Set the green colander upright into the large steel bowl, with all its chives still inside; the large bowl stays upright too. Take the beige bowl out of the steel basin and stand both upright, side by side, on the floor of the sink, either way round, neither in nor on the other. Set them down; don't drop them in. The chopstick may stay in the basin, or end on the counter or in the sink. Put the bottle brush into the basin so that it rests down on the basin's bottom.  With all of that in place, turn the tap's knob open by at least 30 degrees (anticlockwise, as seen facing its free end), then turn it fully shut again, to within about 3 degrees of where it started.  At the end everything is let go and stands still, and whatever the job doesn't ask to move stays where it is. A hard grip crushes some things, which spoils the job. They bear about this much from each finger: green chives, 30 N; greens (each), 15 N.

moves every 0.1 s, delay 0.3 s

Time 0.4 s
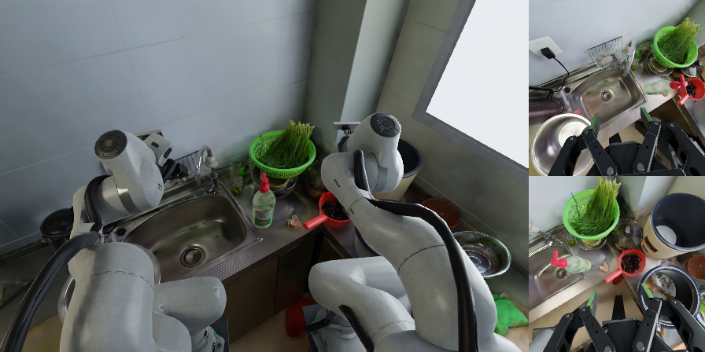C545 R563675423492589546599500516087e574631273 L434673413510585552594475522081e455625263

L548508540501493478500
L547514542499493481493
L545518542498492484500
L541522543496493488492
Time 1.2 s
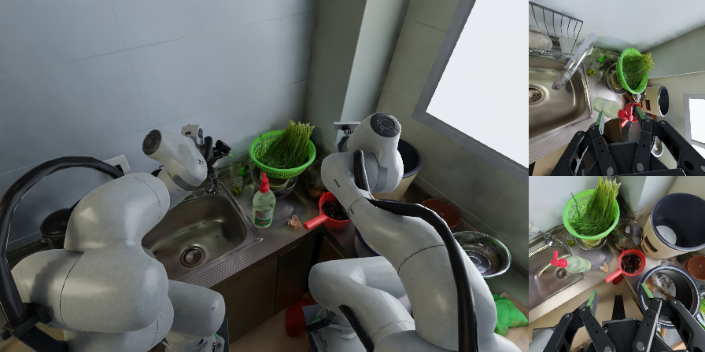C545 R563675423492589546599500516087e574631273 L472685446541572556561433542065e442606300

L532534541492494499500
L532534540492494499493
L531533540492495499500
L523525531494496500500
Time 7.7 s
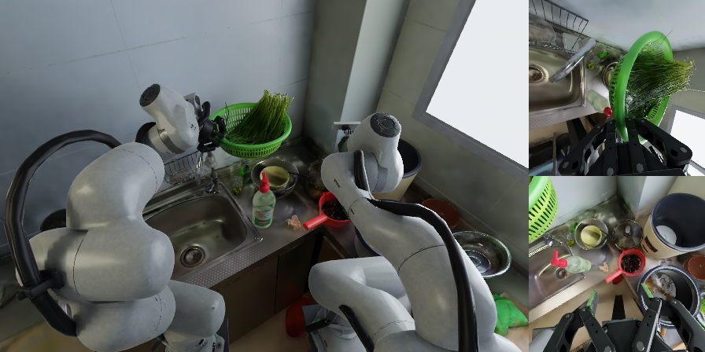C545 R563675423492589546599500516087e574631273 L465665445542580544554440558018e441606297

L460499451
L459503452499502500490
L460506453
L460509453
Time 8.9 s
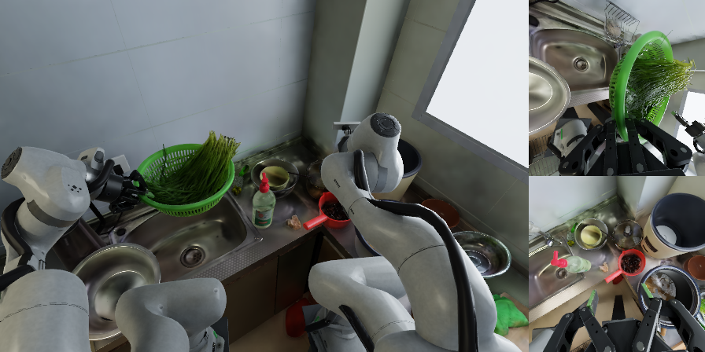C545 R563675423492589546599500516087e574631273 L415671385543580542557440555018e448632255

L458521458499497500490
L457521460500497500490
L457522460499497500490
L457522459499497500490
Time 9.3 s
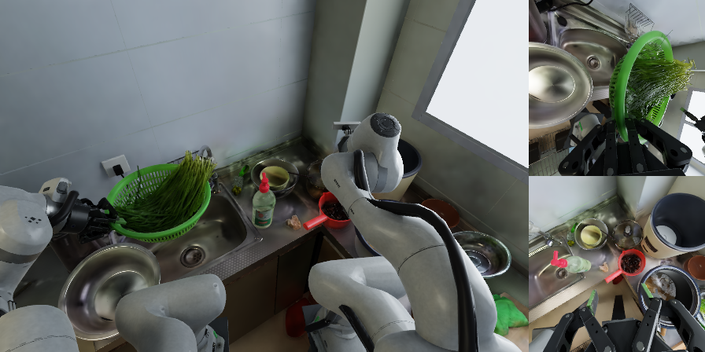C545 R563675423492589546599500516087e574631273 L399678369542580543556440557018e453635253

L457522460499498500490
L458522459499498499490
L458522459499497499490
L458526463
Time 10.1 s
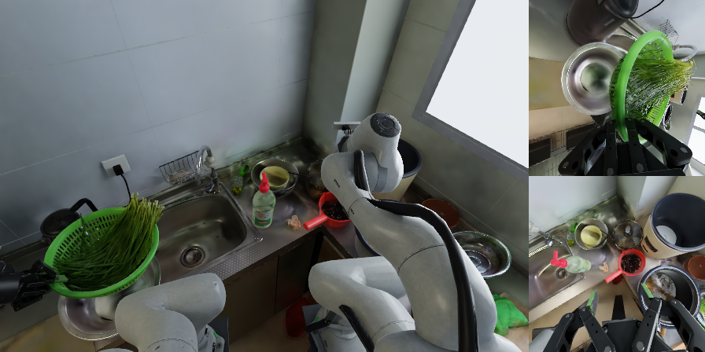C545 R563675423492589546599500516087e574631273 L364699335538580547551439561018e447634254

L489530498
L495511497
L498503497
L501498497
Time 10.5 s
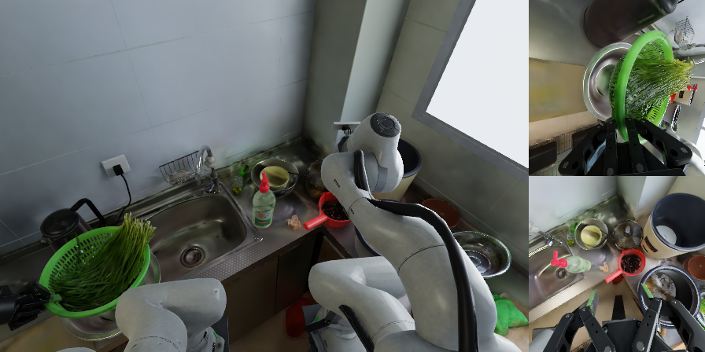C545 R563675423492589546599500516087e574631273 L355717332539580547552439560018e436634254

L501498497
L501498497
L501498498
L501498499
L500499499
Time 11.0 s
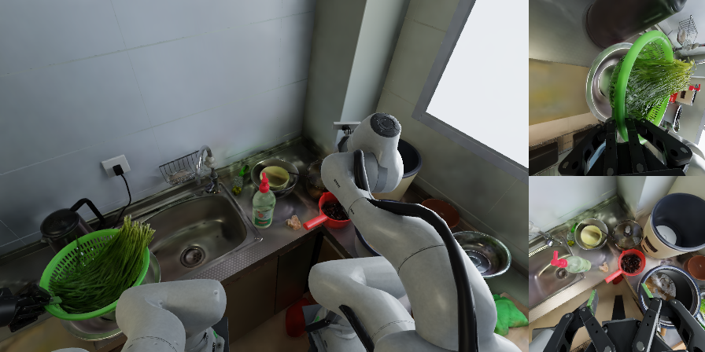C545 R563675423492589546599500516087e574631273 L354719332539580546552440561018e435635254

hold
hold
L503513502
L506526504
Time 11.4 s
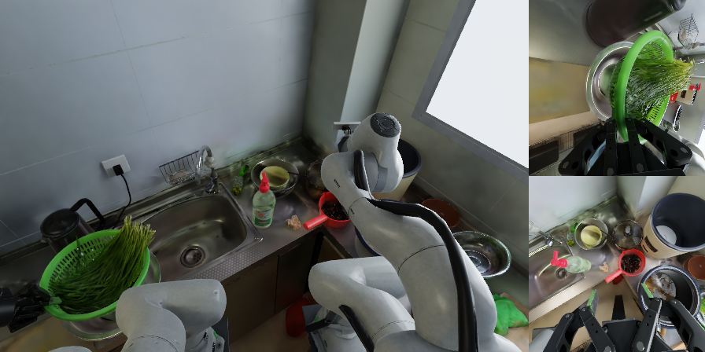C545 R563675423492589546599500516087e574631273 L354719331539580546552440561018e435634254

L507541505
L505545504
L502540502
L499533502
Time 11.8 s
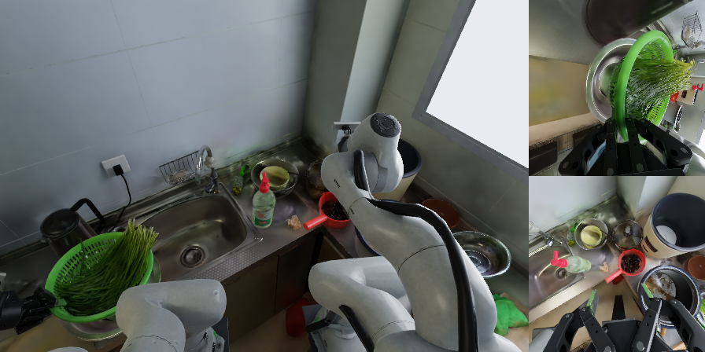C545 R563675423492589546599500516087e574631273 L357728332539580546552440561018e433635254

L498522501
L499518501
L500509501
L500506500
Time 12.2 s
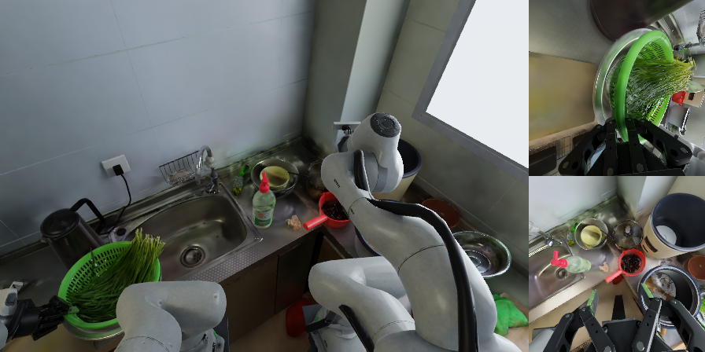C545 R563675423492589546599500516087e574631273 L357741333539580546552440561018e430638253

L501504501499501500519
L503502503499501500519
L503502503499501500519
L502503501499500501512
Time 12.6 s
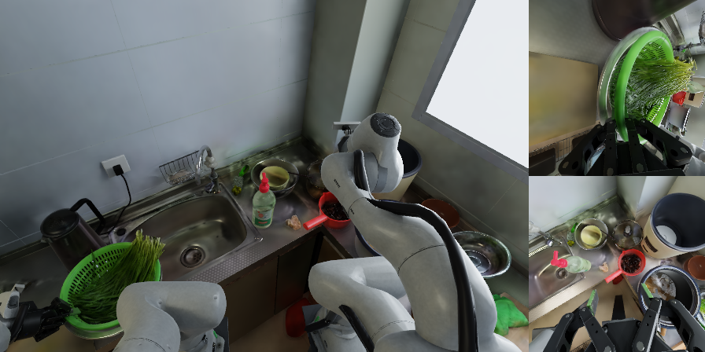C545 R563675423492589546599500516087e574631273 L357743333539579547551439561017e428639253

L500503499
L500504498
L500504498
L500504498
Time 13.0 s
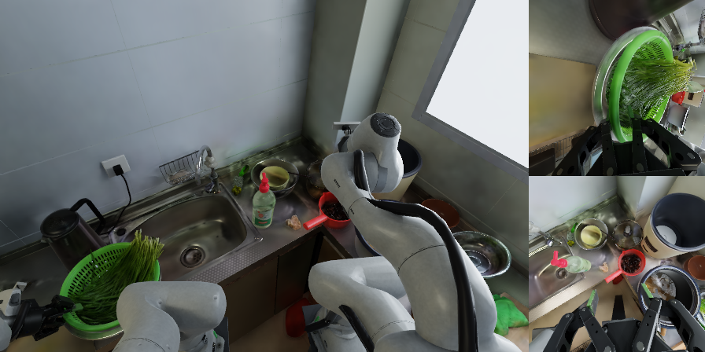C545 R563675423492589546599500516087e574631273 L358742334540579546551439560037e428639253

L500504498
L500504498
L500504498
L500504498
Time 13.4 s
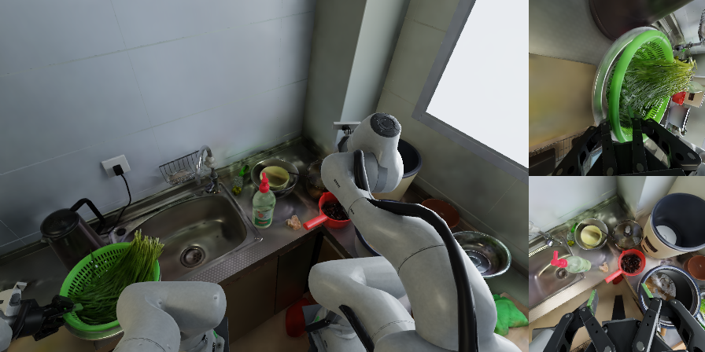C545 R563675423492589546599500516087e574631274 L358742334540579546551439560037e428639253

L500504498
L500504498
L500504498
L500504498
L500504498
R498503505500494499500 L497503495
R497505511500488498500 L494503491
R493510521499479496490 L489494486
R492511528499473494490 L487485484
R491512531499470494485 L488474485500501500505
R492512531500469494494 L491467489500501499505
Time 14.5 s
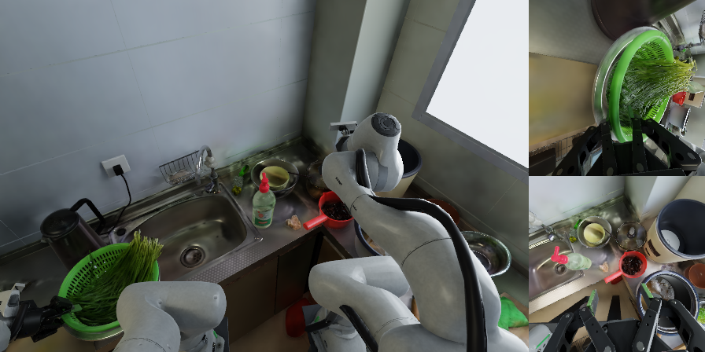C545 R562678426488589544594496534085e578627279 L356742332539580546551440561037e429639253

R492513530500469495488 L494464493500500500521
R492513531499470494494 L497464497500500500517
R492513531499469494486 L501463499500500500531
R491512531499469494491 L501463499500500499523
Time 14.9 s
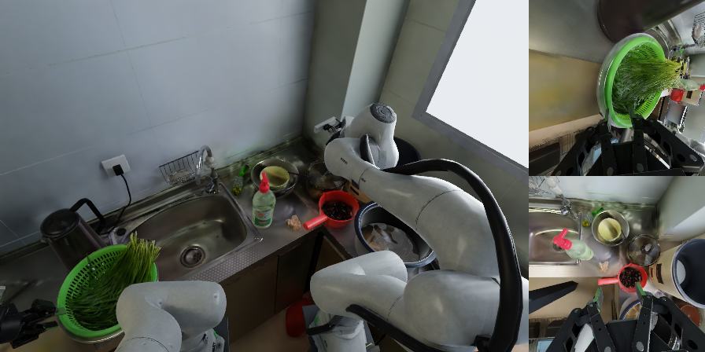C545 R558683437479591537572489568070e587617295 L352732327539580546552440561044e430637254

R491514530499469495485 L501467500500500499526
R491515531499469494493 L501473500500501500517
R486523533499469495487 L501486501501500500509
R483530536499469495493 L501495500
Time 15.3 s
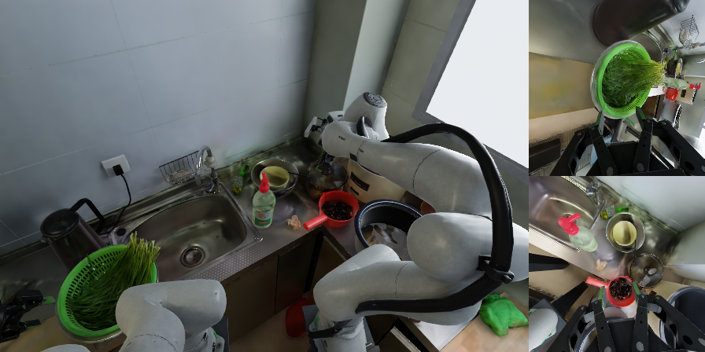C545 R554689449474593525532484593056e591610316 L351717326539580546552440561074e434634255

R479540536499473497491
R476544535500477498500
R475547533501480500494
R476548531500482501500
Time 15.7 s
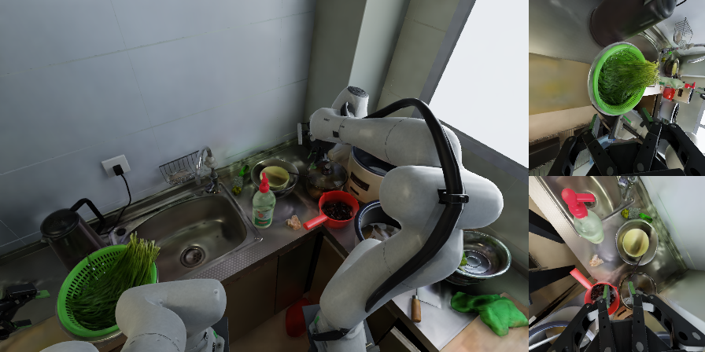C545 R546702464473596510481485597042e577606342 L351712326539580546551440561088e436633256

R475546530500483501493
R475544529500483501500
R481532522500488501500
R488522516500492501500
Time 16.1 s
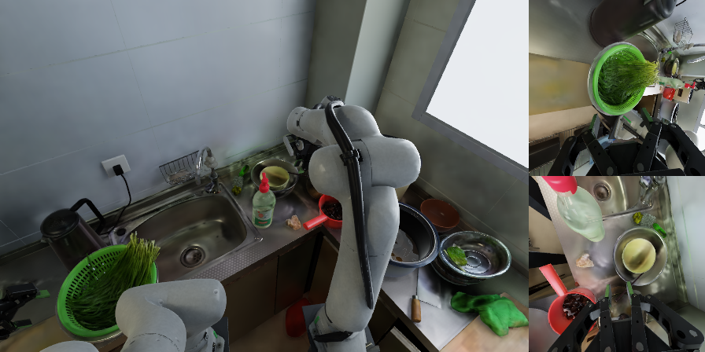C545 R536723475472596502454485588035e551610363 L351712326539580546551440561088e435633256

R494507508500496501500
R497501503
hold
hold
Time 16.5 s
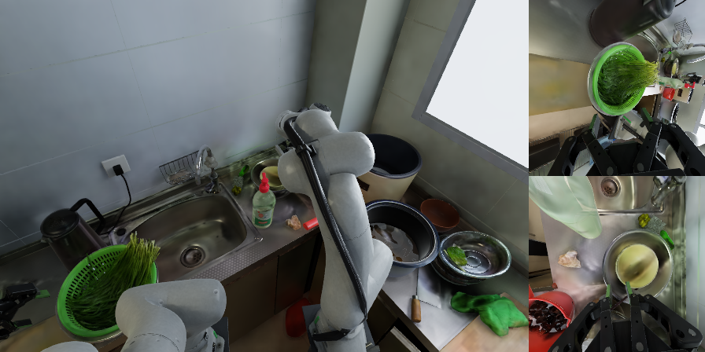C545 R530734482472596498443485581032e539619375 L351712326539580546552440561088e435633256

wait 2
R497509499
R494519499
R491535499
R489542499
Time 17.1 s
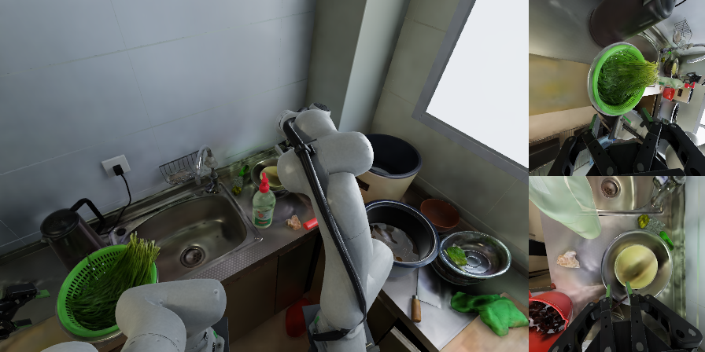C545 R529734482471596498443485581032e537620376 L351712326539580546552439561088e435633256

R489538500
R491530501
R494520502
R496516502
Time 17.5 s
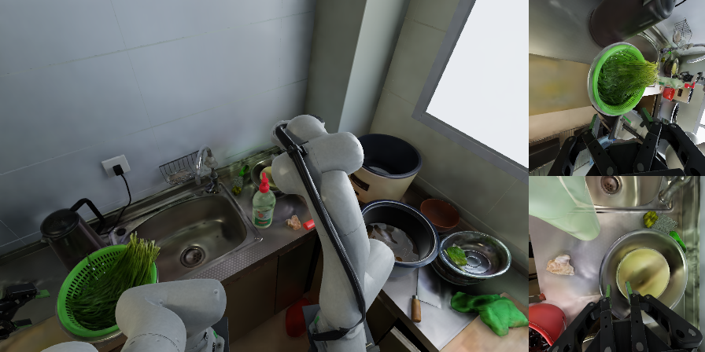C545 R525749481472596498443485581032e534624380 L351712326539580546552439561088e435633256

R499508502e503502505
R500503501e505500503
R503503499500499499467
R502503499500499499467
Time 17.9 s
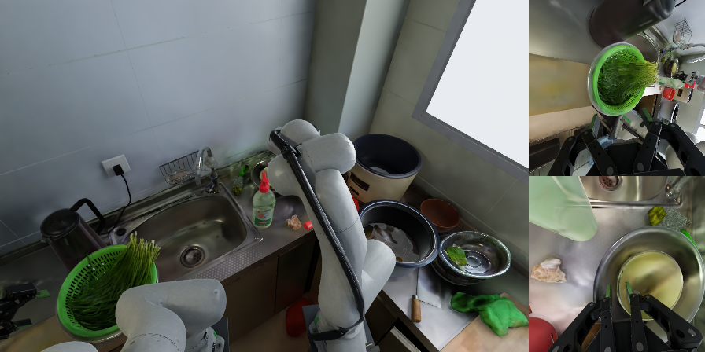C545 R523755481471596498443485581032e532627383 L351712326539580546552439561088e435633256

R501503499500500499470
R501501501500500500479
R500501500500500500488
R501502500500500500491
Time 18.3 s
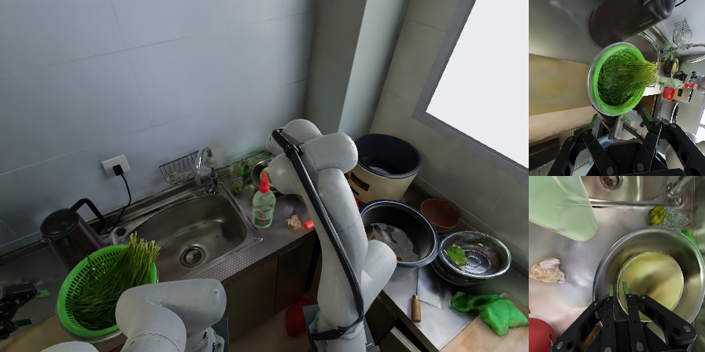C545 R523756481471596498443485581012e533627383 L351712326539580546552439561088e435633256

R501494499500500500491
R501485499501500500491
R501468499502500501491
R499454500503500503491
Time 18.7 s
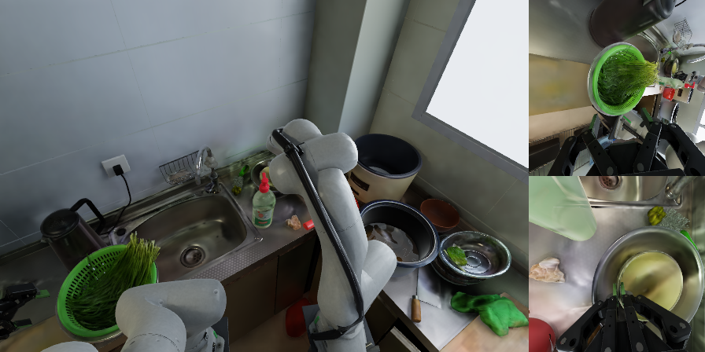C545 R523755481471596498443484580009e534626382 L351712326539580546552439561088e435633256

R499449499503500503491e526474477
R500453498502500502491e526477479
R500464499502500501491
R499472500
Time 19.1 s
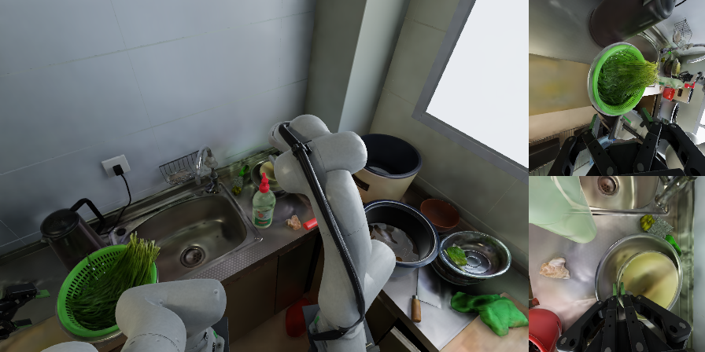C545 R523741481469595501443480580008e538620377 L351712326539580546552439561088e435633256

R499487500
R498493500
R499495501
R499495501
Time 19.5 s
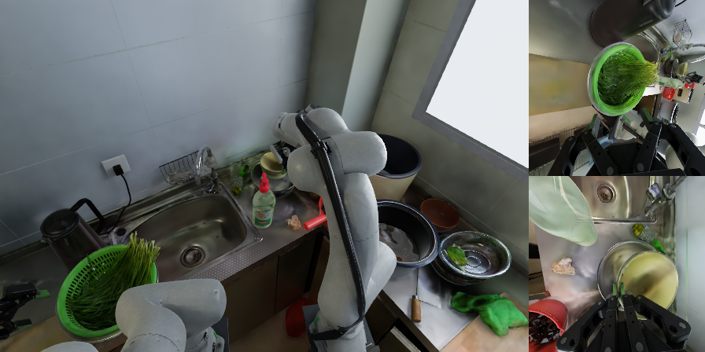C545 R523731481469595503443479580008e544615372 L351712326539580546552439561088e435633256

R499495501
R499495501
R499496500
R500498500
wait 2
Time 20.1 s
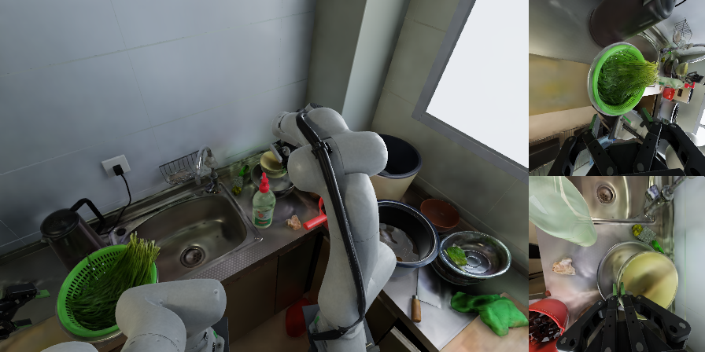C545 R523730481468595503443479580008e544615372 L351712326539580546552439561088e435633256

R489496500501503501492
R478492500501507501491
R458485500501512500491
R448483500500516500492
R442481499501517499491
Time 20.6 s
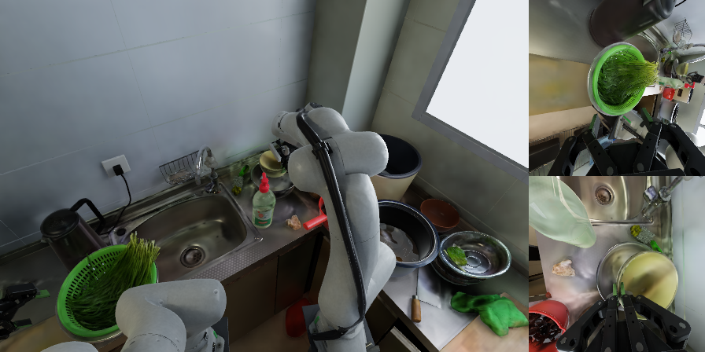C545 R519728481468594505448478582008e544614370 L351712326539580546552439561088e435633256

R444482498501518500491
R448487486500518500491
R450493474500517500491
R460502459500515499492
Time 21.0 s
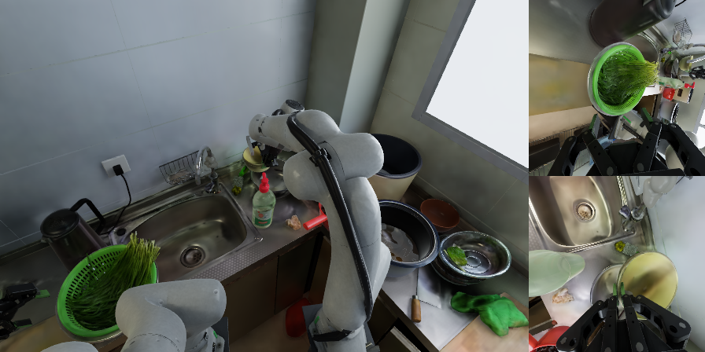C545 R498721480469594512467478592008e541613365 L351712326539580546552439561088e435633256

R468508451501513499491
R477517448501509499491
R478521450502505500491
R480529453501500500491
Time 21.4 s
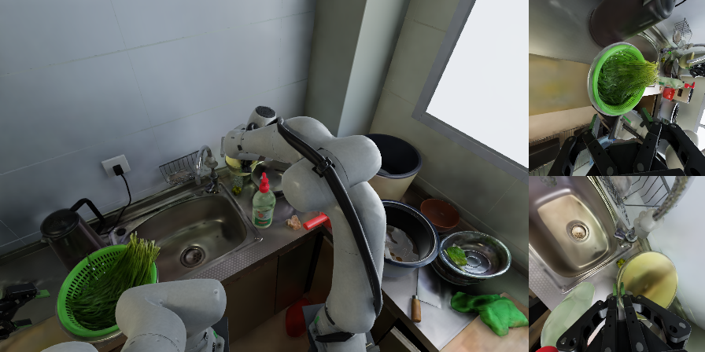C545 R476720464474595518491479597008e540610357 L351712326539580546552439561088e435633256

R481534455501496500491
R483541461500495500491
R482545466501494501491e476510505
R482552475501495501491e467516513
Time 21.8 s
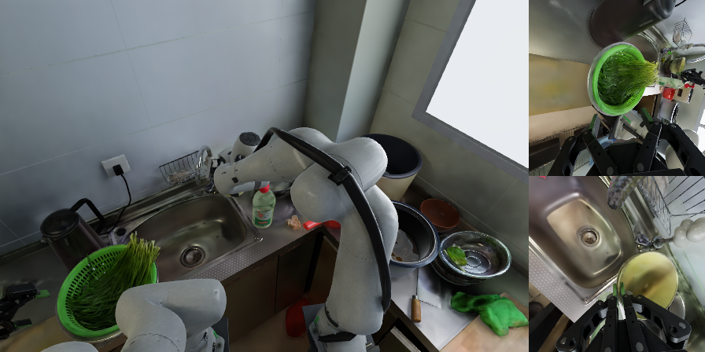C545 R468732443475595519492478597008e539609352 L351712326539580546552439561088e435633256

R483554481501496501491
R483558489
R481560493501498501492
R484559499
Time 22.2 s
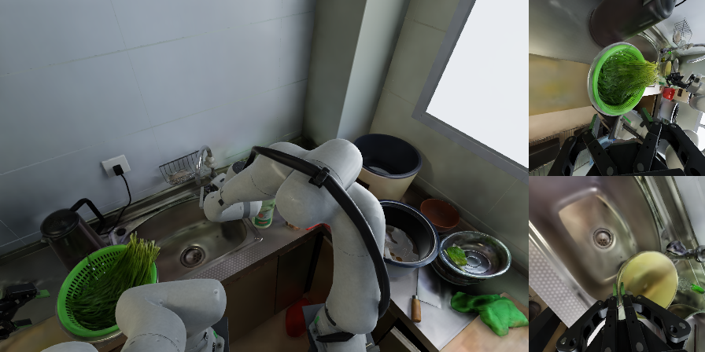C545 R462750431473595517485478597008e531614354 L351712326539580546552439561088e435633256

R486557501
R488550503
R491547504
R495543507
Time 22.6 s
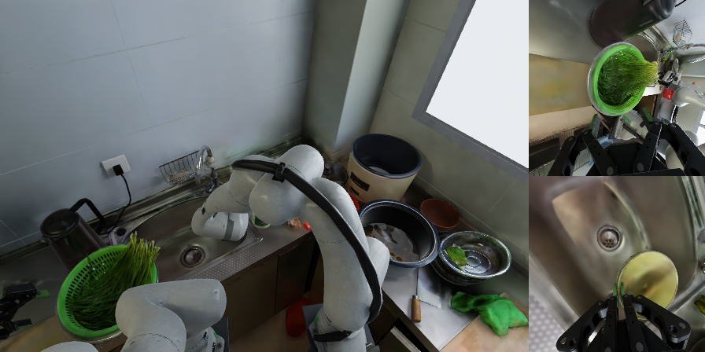C545 R455778427473595517483478596008e516630369 L351712326539580546552439561088e435633256

R495543508
R496532506
R497521503
R498512501
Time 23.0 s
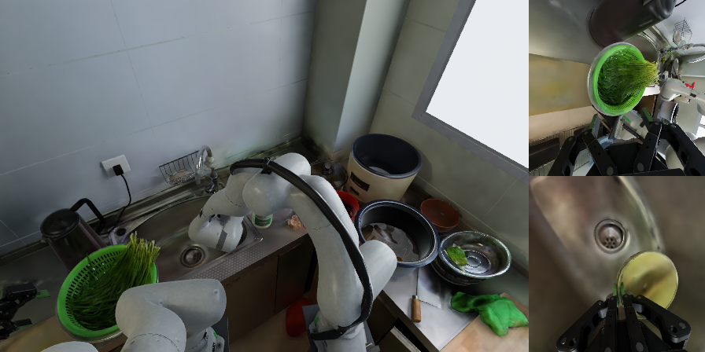C545 R452797429472595517483478596008e513645382 L351712326539580546552439561088e435633256

R499512500
R501509501
R500503500
R501502499500499500520
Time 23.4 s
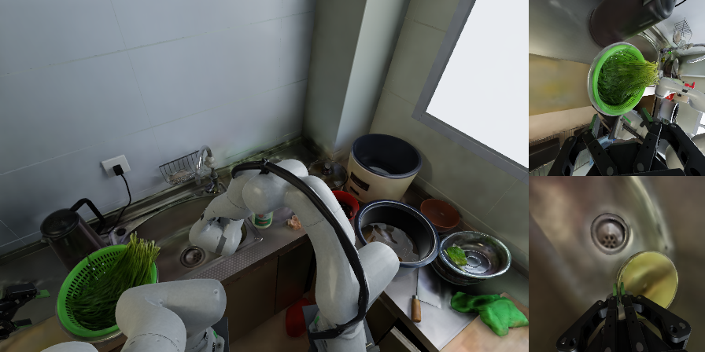C545 R451804430472595517483478596008e512653388 L351712326539580546552439561088e435633256

R501501499500499500520
R502501499499500500520e500498499
R502502499499500499512e499498498
R502502498
